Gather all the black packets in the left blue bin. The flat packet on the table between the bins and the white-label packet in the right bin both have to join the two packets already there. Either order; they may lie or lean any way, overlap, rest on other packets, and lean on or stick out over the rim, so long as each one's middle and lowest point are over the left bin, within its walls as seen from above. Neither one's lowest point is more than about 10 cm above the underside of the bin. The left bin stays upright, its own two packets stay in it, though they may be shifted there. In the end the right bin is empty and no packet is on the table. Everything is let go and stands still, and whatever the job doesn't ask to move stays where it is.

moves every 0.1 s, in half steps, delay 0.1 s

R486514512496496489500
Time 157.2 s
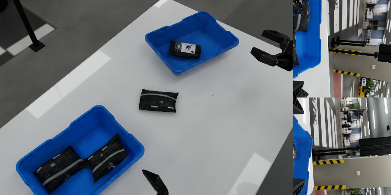C556 R584653416417497556556508583100e678618314 L485657304446519582582491557100e595622218

R474528526493492479500
R466526537494488473500e551490589
R461528541492486471500e554486609
R457532532491484468500
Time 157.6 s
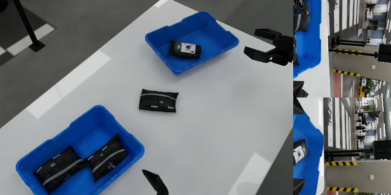C556 R579659422415514551552504585100e683618325 L485657304446519582582491557100e595622218

R458534534491486468500
R458528538492486471500
R459526542492486471500
R459528542492486471500
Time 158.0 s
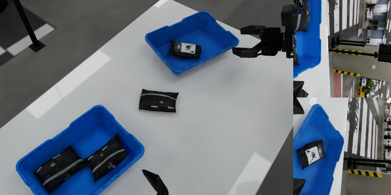C556 R572669429417539540544500590100e685618345 L485657304446519582582491557100e595622218

R457528542492486471500
R457532540490488470500
R457532540490488470500
R457532540490486470500
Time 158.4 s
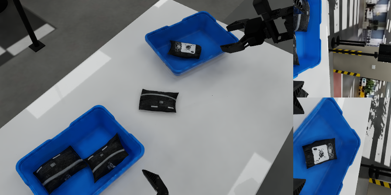C556 R565676437425559529535498594100e677618366 L485657304446519582582491557100e595622218

R459532542490486470500
R473516528495492483500
R476514525496494485500
R479528521493492479500
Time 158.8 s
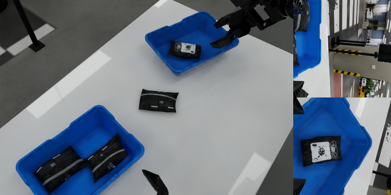C556 R558682443434573520527498596100e665616383 L485657304446519582582491557100e595622218

R475520529495492481500
R483508518498496490500
R488508514499496492500
R490512513498496490500
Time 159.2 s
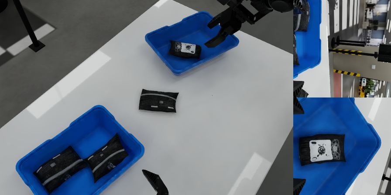C556 R554686446442580514522499597100e656614391 L485657304446519582582491557100e595622218

R490512515498498490500
R490508513497498491500
R491508509497496493500
R490508511499496494500
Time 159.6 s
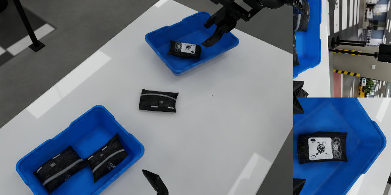C556 R553688449447584511520500598100e649612395 L485657304446519582582491557100e595622218

R490508511499498492500
R489506506499498494500
R493502503
hold
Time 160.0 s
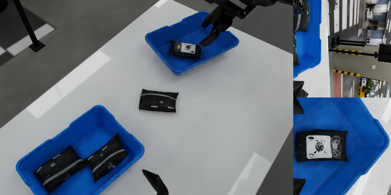C556 R551689450451587509518500598100e644611397 L485657304446519582582491557100e595622218

hold
hold
R485518504
R471538506
R464554500
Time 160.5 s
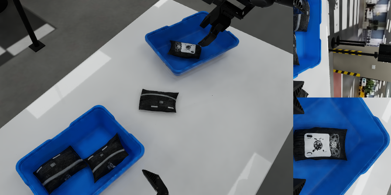C556 R550692451451587510518499598100e642611397 L485657304446519582582491557100e595622218

R465556503
R469554503
R473550504
R479540503
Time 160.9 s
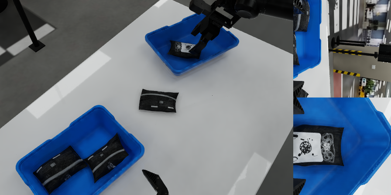C556 R543703452451586510518499598100e632614395 L485657304446519582582491557100e595622218

R483532504
R490516502498500500460
R496504499498500500460
R500498502500500500460
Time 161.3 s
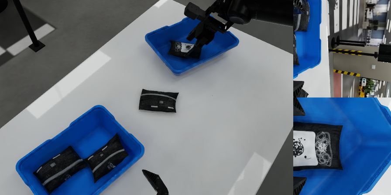C556 R540708452451587509518500598089e625614394 L485657304446519582582491557100e595622218

R500500500500500500460
R500502500500500500460
R502502498500500500460
R502502498500500500460
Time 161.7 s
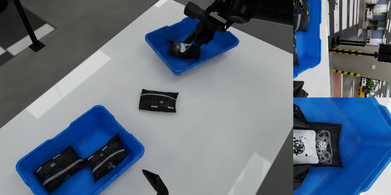C556 R540707453451587509518500598064e625614394 L485657304446519582582491557100e595622218

R502502498500500500460
R502476500500498500490
R502450498500494502490
R494412501501488508490
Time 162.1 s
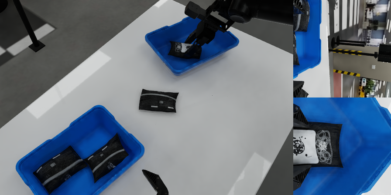C556 R541705452451587508517501599064e628613395 L485657304446519582582491557100e595622218

R492392497500486510490
R490394484500480512490
R486404472498474514490
R491448480499484508490
